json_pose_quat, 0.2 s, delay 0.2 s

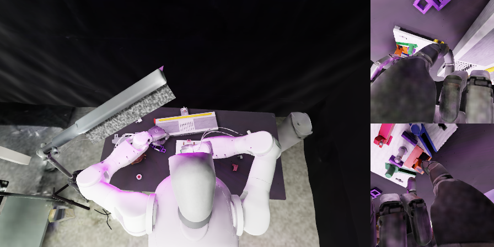R 333 21 59, 24 0 -97, -5 -100 -1, 26, tips -44 -78 198, -43 -112 198, -26 -79 97, -5 -80 91, 14 -85 82. L 431 167 66, -1 -27 -96, 89 -44 11, 0, tips -35 98 185, -37 105 187, -22 83 95, -3 85 90, 15 90 78. Camera 7 29 1301, 40 1 -91, 1 -100 -1
{"right": {"position": [0.333, 0.021, 0.059], "rotation": [0.004, -0.992, 0.026, -0.123], "gripper": 0.026, "thumb": [-0.044, -0.078, 0.198], "index": [-0.043, -0.112, 0.198], "middle": [-0.026, -0.079, 0.097], "ring": [-0.005, -0.080, 0.091], "little": [0.014, -0.085, 0.082]}, "left": {"position": [0.431, 0.167, 0.066], "rotation": [0.112, 0.845, 0.518, -0.077], "gripper": 0.000, "thumb": [-0.035, 0.098, 0.185], "index": [-0.037, 0.105, 0.187], "middle": [-0.022, 0.083, 0.095], "ring": [-0.003, 0.085, 0.090], "little": [0.015, 0.090, 0.078]}}

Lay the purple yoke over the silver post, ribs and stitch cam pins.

{"right": {"rotation": [0.004, -0.992, 0.025, -0.123], "gripper": 0.029, "thumb": [-0.044, -0.078, 0.197]}, "left": {"position": [0.417, 0.259, 0.030], "rotation": [0.074, 0.838, 0.530, -0.106]}}
